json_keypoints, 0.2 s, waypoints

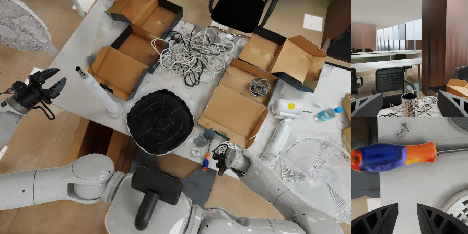R 262 -235 82, 1 18 -98, 100 -2 0, 19. L 280 521 505, 89 -46 7, -46 -89 0, 59. Camera 100 -35 1120, 29 12 -95, 37 -93 0
{"right": {"points": [260.7, -256.3, 199.9, 242.2, -234.6, 81.7, 281.0, -235.5, 81.9]}, "left": {"points": [173.6, 576.3, 496.7, 261.8, 486.1, 505.1, 298.2, 556.7, 505.3]}}

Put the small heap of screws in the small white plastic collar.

{"right": {"points": [257.6, -283.0, 199.2, 239.7, -260.6, 81.0, 279.2, -263.1, 81.2]}, "left": {"points": [173.6, 576.3, 496.8, 261.6, 485.9, 505.3, 298.2, 556.9, 505.5]}}
